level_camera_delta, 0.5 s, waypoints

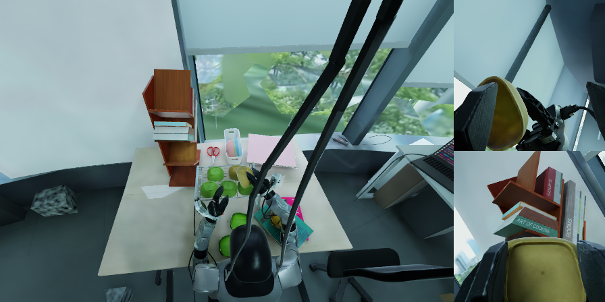R 91 653 471, -59 -39 70, 50 50 71, 48. L -21 662 380, 43 -75 50, 30 -40 -86, 63. Camera 1021, -1 74 67, 100 1 0

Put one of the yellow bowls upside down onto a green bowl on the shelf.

R502574553468540444456 L469526517499505485501
